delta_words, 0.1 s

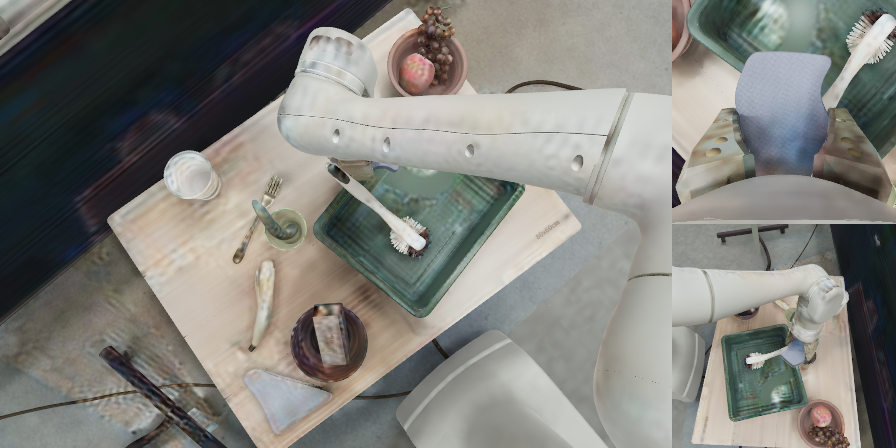R 40 717 190, 23 97 0, -3 0 -100, 72. Camera 888, -1 100 9, 100 1 0

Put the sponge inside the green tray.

R right 17 away 1 ccw 3 close 40
